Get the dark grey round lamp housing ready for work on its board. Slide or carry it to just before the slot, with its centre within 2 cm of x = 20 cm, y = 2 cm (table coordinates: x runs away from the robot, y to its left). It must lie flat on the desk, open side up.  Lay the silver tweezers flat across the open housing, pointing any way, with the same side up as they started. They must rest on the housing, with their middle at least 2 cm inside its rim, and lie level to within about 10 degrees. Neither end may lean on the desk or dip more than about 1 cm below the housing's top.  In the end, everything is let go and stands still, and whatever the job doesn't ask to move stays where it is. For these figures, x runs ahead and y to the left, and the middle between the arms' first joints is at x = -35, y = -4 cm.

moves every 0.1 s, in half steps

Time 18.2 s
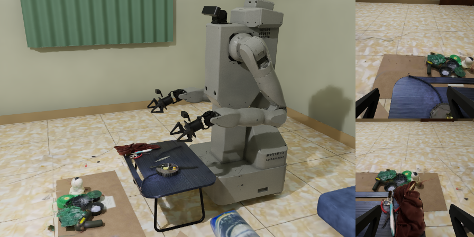C520 R456669751412536468466501594090e607659800 L497667633413535466463499593089e643659696

R515508471503484491500
R527516442509466482500 L502504501
R547528406515446476500 L502504501
R551532395522438474500 L502504501
R555542384528432474500 L502504501
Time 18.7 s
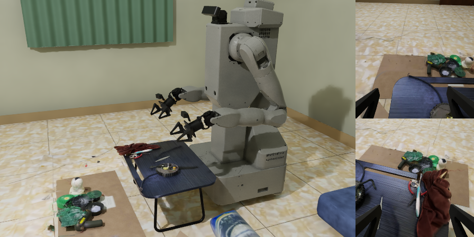C520 R466675735433552447440503580090e599659811 L497667633413535466463499593089e643659696

R557548378532430475500e338510584
R557560376538426478490e308506571
R559566372542422479490e282500551
R559576370548418483479e264494523
R568592365555410484485e355534401
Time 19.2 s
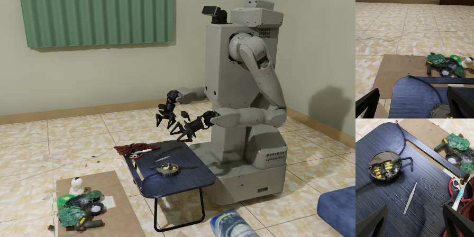C520 R479684711469570436411502545073e571661822 L497667633413535466463499593089e643659696

R552576391546426489492e404534389
R557584378552422491484e369526385
R567590361556412492484e326510386
R562598363561402501476e297492386
R551608370569394510487e282478368
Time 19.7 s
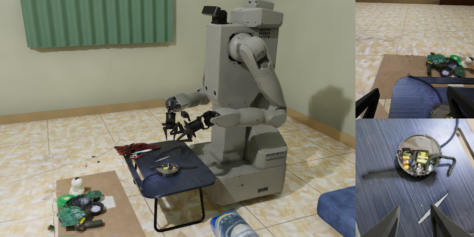C520 R491697692499585447400501504041e554665808 L497667633413535466463499593089e643659696

R546620378574384518489e283468354
R546632385580372527500e288458334
R538632401581370534500e305454332
R523630423581370542500e321448336
R504616448574382544500e345448357
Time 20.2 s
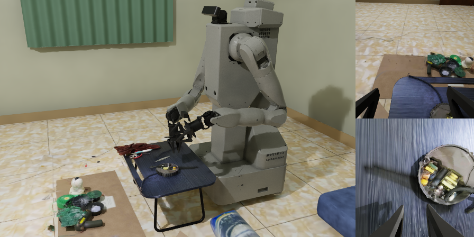C520 R501712676512595472410498457030e532663792 L497667633413535466463499593089e643659696

R487598470564398542500e367450380
R476572485551422535500e395456407
R466546494537446528500e424466434
R463522497521470518500e451476459
R470498494506492506500
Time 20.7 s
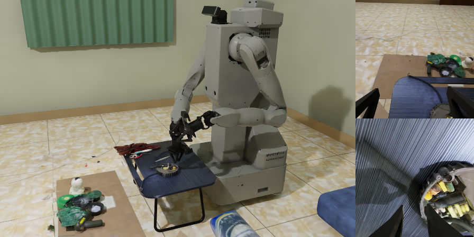C520 R500723672500600500434500425030e518657779 L497667633413535466463499593089e643659696

R485492495
R493500502
R495502502
R495502502
R495502502
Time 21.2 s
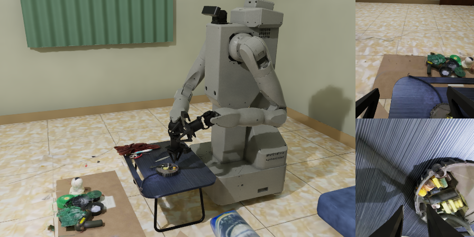C520 R499722672500600499434500425030e517657778 L497667633413535466463499593089e643659696

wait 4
R502506501500502500500
R504510499499504502500
R503510499
R507512498500504500500
R505514498500506500500
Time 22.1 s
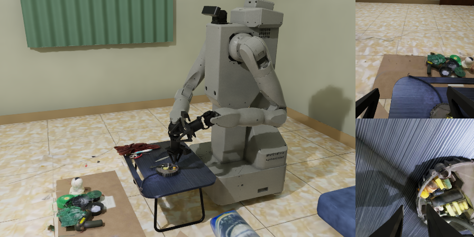C520 R499725673500600500433500426030e518657779 L497667633413535466463499593089e643659696

R505512498500506500500
R506510496
R504510495500504500500
R501508496
R501510496
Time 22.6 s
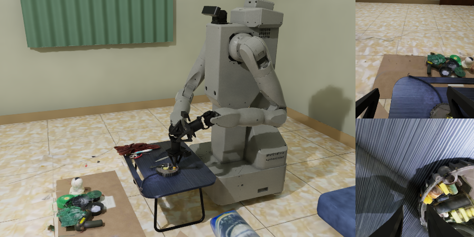C520 R499728673500600500431501428030e519658778 L497667633413535466463499593089e643659696

R501512496
R501510496
R501510496
R502512494
R502510494e519508494
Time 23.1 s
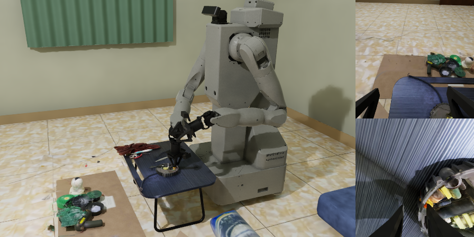C520 R499731673500600500430500429030e521659777 L497667633413535466463499593089e643659696

R500500500
R500500500
hold
hold
hold
R501498498500500500470
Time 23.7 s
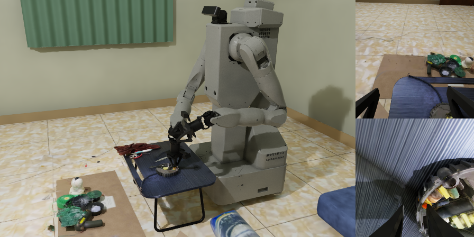C520 R499731673500600500430500429023e522659777 L497667633413535466463499593089e643659696

R501500498500500500470
R500500500500500500483
R502500501500500500495
R500500500500500500494
R500500500500500500494
R500488500
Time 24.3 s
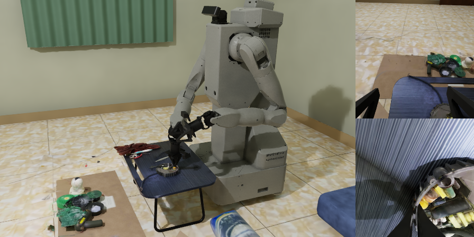C520 R498730672499600499430499429006e522659777 L497667633413535466463499593089e643659696

R500478500
R501460498
R496444492
R489454490
R483470483494500504494
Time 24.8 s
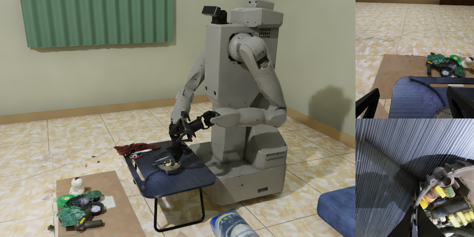C520 R501725675503600502430504428006e520658779 L497667633413535466463499593089e643659696

R486486486496500505494
R491490488
R491490488
R491488488
R493490489
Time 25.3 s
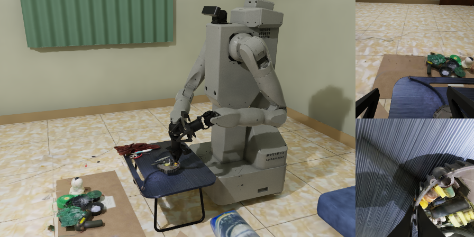C520 R500724675502600502430503428006e520658779 L497667633413535466463499593089e643659696

R495492490
R498494495
R499496497
hold
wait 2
R478500509
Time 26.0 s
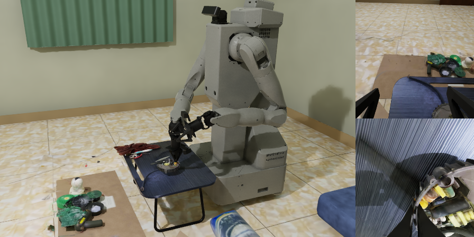C520 R499723673501600501430501428006e519658779 L497667633413535466463499593089e643659696

R455500518
R433502527
R420502533
R433504533
R438504531
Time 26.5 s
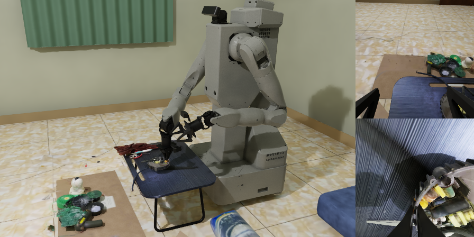C520 R484723679500600501430501429006e514656781 L497667633413535466463499593089e643659696

R441504528
R445502523e470482513
R448510522e473484509
R455516520
R469522516
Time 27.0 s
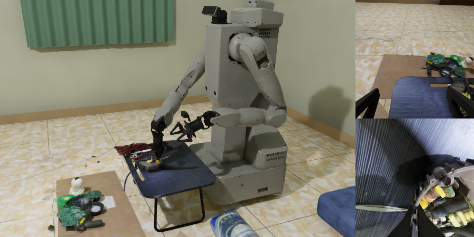C520 R472725683500600501430500429006e510653783 L497667633413535466463499593089e643659696

R482520515
R486516510
R489510507
R492510504
R497512501
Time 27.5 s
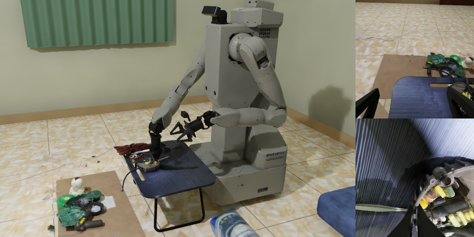C520 R470728685500600501430501429006e510653783 L497667633413535466463499593089e643659696

R502516501
R504514501
R506514500
R506516502
R506512502499500497520
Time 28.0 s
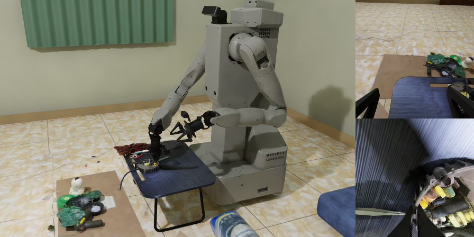C520 R469730684499600500430500429007e510653782 L497667633413535466463499593089e643659696

R507510505499500496520
R508510507501500496517
R511514510
R513514511
R513514511
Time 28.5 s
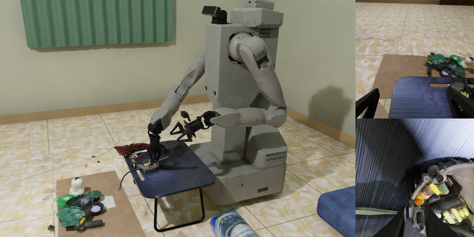C520 R468729683499600499430498429025e510653781 L497667633413535466463499593089e643659696

R509512510
R505508508
R504506506
R503504503
hold
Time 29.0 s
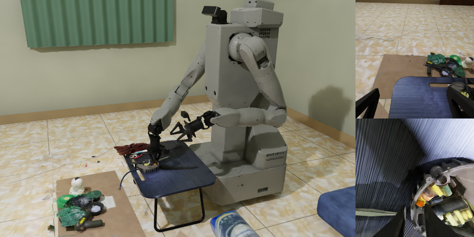C520 R469730683500600499430499429025e510653781 L497667633413535466463499593089e643659696

hold
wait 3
R500482500
R500462500
R498442499499486502500
R495434502499474502500
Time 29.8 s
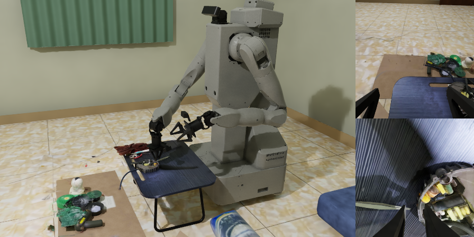C520 R472724684502600500435501424025e508652784 L497667633413535466463499593089e643659696

R495444515497454503507
R501460528497442503507
R508484541501436503509
R510498542502438501505
R510500538500438500507
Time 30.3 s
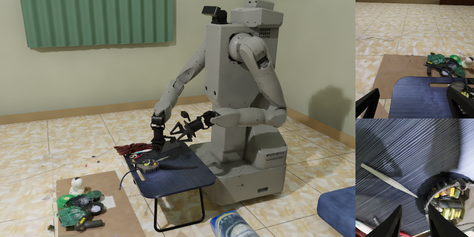C520 R475719691502600501482501402036e502647794 L497667633413535466463499593089e643659696

R509498535497438501505e470468542
R504500531499436504500
R501502532499436504500
R501510528499438504500
R503518527499438502500
